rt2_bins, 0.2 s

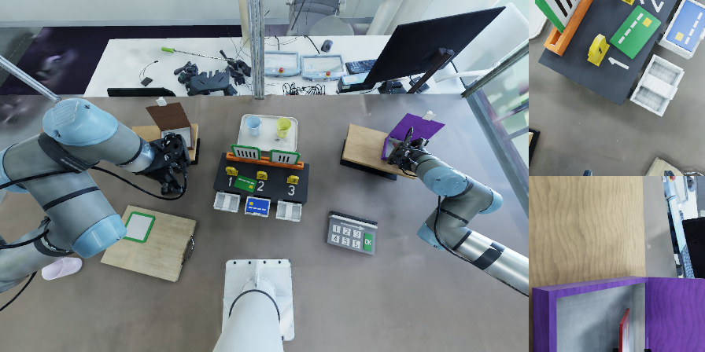R 555 -631 143, 70 -31 -64, 58 -26 77, 24. L 382 234 270, 3 -8 -100, -95 -32 0, 63. Camera 192 -36 802, 35 0 -94, -1 -100 -1

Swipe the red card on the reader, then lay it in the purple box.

0 121 131 129 128 128 128 186 128 128 128 128 128 128 70
